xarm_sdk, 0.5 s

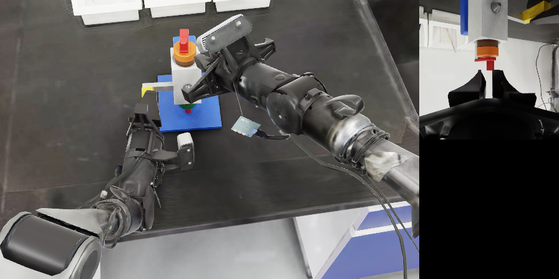R 526 -14 241, 80 44 -41, -48 88 0, 7. L 537 87 126, 98 -22 1, -1 -2 100, 20. Camera 13 50 819, 52 -7 -85, -14 -99 0
right.set_servo_cartesian([525.8, -14.2, 241.3, 179.4, 65.6, -151.6])
right.set_gripper_position(70)
left.set_servo_cartesian([536.8, 86.7, 126.5, 89.7, -1.0, 77.3])
left.set_gripper_position(190)

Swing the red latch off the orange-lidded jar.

right.set_servo_cartesian([558.3, 4.8, 238.5, 180.7, 68.0, -150.4])
right.set_gripper_position(61)
left.set_servo_cartesian([538.1, 89.8, 126.5, 89.7, -0.8, 78.4])
left.set_gripper_position(171)
